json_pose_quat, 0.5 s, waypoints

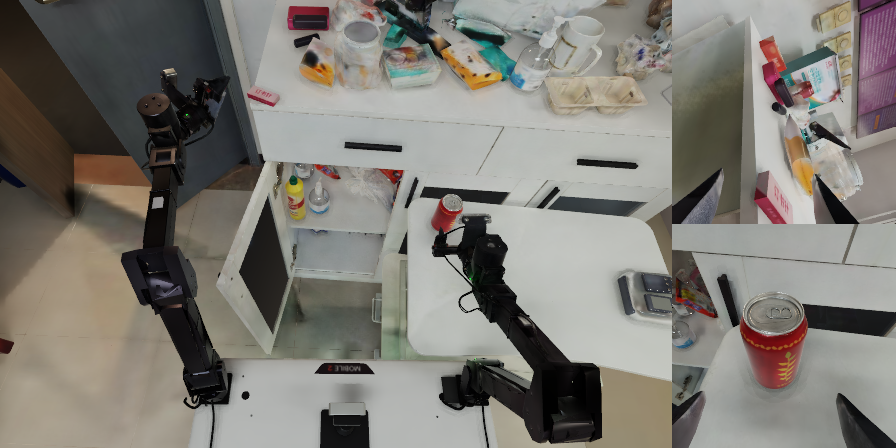R 364 -292 107, 90 3 -43, 3 -100 0, 88. L 591 289 358, 87 -50 0, -21 -38 90, 57. Camera -107 41 949, 50 -2 -87, 0 -100 2
{"right": {"position": [0.364, -0.292, 0.107], "rotation": [0.009, -0.845, -0.012, -0.534], "gripper": 0.088}, "left": {"position": [0.591, 0.289, 0.358], "rotation": [0.516, 0.676, 0.210, 0.482], "gripper": 0.057}}

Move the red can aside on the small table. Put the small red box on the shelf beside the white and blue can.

{"right": {"position": [0.367, -0.292, 0.111], "rotation": [0.008, -0.842, -0.013, -0.539]}, "left": {"position": [0.587, 0.282, 0.350], "rotation": [0.540, 0.659, 0.251, 0.459]}}
